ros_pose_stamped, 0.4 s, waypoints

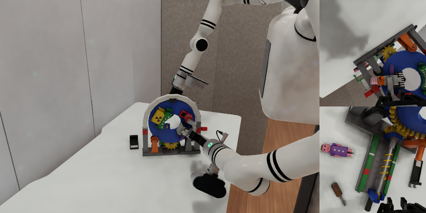R 431 -160 84, 37 24 -90, 65 62 44, 21. L 253 26 121, 51 -84 -21, 78 35 51, 20. Camera 117 763 515, 32 -88 -37, -94 -34 0
right_pose: {position: {x: 0.4310, y: -0.1598, z: 0.0844}, orientation: {x: 0.393, y: 0.891, z: 0.191, w: 0.123}}
right_gripper: {position: 0.0212}
left_pose: {position: {x: 0.2533, y: 0.0265, z: 0.1209}, orientation: {x: 0.552, y: 0.547, z: -0.148, w: 0.612}}
left_gripper: {position: 0.0202}

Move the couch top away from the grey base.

right_pose: {position: {x: 0.4512, y: -0.1031, z: 0.1059}, orientation: {x: 0.184, y: 0.935, z: 0.226, w: 0.204}}
right_gripper: {position: 0.0201}
left_pose: {position: {x: 0.2533, y: 0.0265, z: 0.1209}, orientation: {x: 0.552, y: 0.547, z: -0.147, w: 0.612}}
left_gripper: {position: 0.0191}
